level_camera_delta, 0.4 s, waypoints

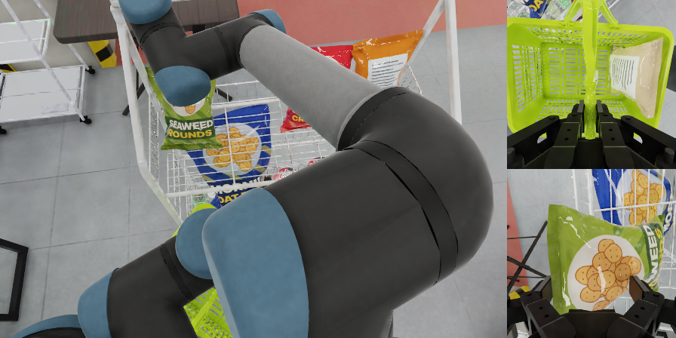R -168 616 513, -1 97 25, 6 25 -97, 85. L -46 646 80, 0 100 0, 85 0 -52, 11. Camera 1651, 0 91 42, 100 -1 0

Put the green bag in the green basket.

R501483481493500500499 L500500500500563500489
